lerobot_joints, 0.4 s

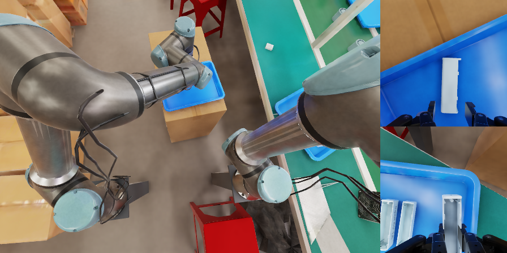R joints 28 -86 120 -120 -88 -2, 332 -623 108, 0 8 -100, 87 50 4, 23. L joints 45 -54 92 -128 -90 152, 558 -65 8, -1 0 -100, -29 -96 0, 47. Camera 68 -3 764, 27 -9 -96, -11 -99 6
{"right_j1.pos": 28.0, "right_j2.pos": -86.2, "right_j3.pos": 119.6, "right_j4.pos": -119.6, "right_j5.pos": -87.8, "right_j6.pos": -1.7, "right_grip.pos": 26, "left_j1.pos": 44.8, "left_j2.pos": -54.4, "left_j3.pos": 92.1, "left_j4.pos": -127.6, "left_j5.pos": -90.1, "left_j6.pos": 151.7, "left_grip.pos": 53}

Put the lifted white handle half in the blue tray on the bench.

{"right_j1.pos": 24.8, "right_j2.pos": -82.9, "right_j3.pos": 122.3, "right_j4.pos": -129.4, "right_j5.pos": -90.2, "right_j6.pos": 1.5, "right_grip.pos": 0, "left_j1.pos": 44.9, "left_j2.pos": -54.3, "left_j3.pos": 92.1, "left_j4.pos": -127.6, "left_j5.pos": -90.1, "left_j6.pos": 151.7, "left_grip.pos": 53}
